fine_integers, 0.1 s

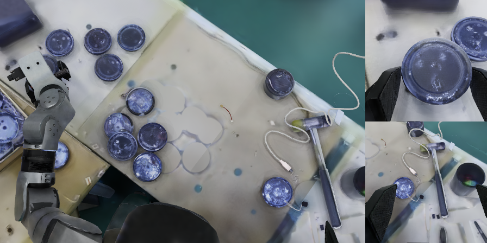R 165 -281 189, 76 31 -57, 36 -93 -3, 82. L 303 386 34, 54 55 -64, 72 -69 1, 64. Camera 91 1 973, 20 6 -98, 30 -95 0
16535,-28133,18892,-25855,-4577,-13383,8220,30296,38641,3447,-23718,-10252,-11210,6428

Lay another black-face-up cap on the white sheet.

16538,-28127,18900,-25852,-4586,-13383,8220,30119,39199,1761,-23474,-10162,-11282,3962
